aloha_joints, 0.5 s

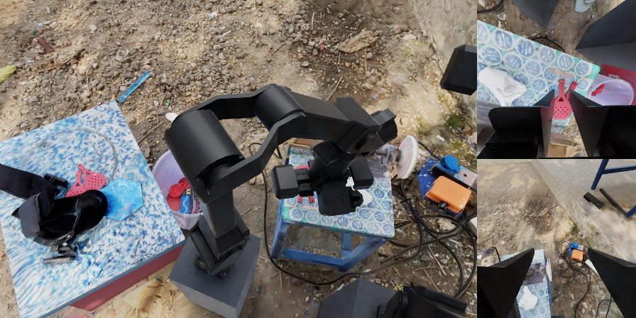R joints 1 70 73 -44 1 -1, 352 -168 278, 76 0 -65, 1 -100 2, 86. L joints -37 89 49 -51 -3 112, 196 34 28, 3 5 -100, -50 86 3, 22. Camera -131 70 639, 48 19 -86, 38 -93 0
[-0.651, 1.546, 0.852, -0.885, -0.059, 1.961, 0.26, 0.021, 1.214, 1.273, -0.767, 0.019, -0.017, 1.00]

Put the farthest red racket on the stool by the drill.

[-0.651, 1.469, 1.071, -1.183, -0.060, 1.962, 0.27, 0.021, 1.214, 1.273, -0.767, 0.019, -0.017, 1.00]
